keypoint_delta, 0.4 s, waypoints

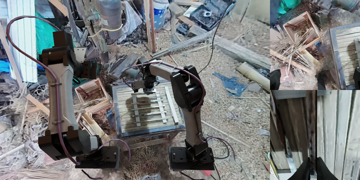R 71 821 497, -1 100 -1, -8 1 100, 7. L -227 554 434, 1 89 46, 100 0 -2, 90. Camera 869, -1 85 53, 100 1 0

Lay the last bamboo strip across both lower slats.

R494513498501499509499499494 L500500500
